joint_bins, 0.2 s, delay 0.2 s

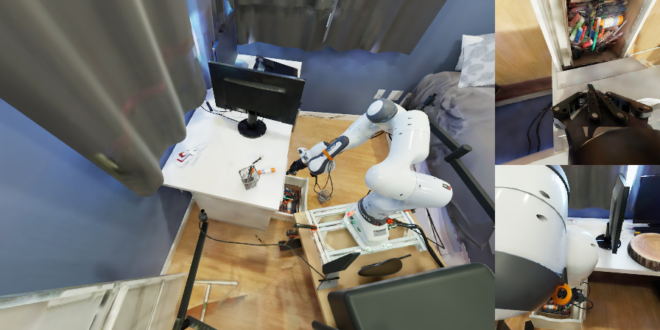R joints -29 74 27 -126 -34 192 -45, 423 209 -121, 6 55 -84, -87 43 22, 0. Camera -216 602 1046, 54 -10 -84, -18 -98 0

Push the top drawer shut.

130 128 128 129 127 128 131 0
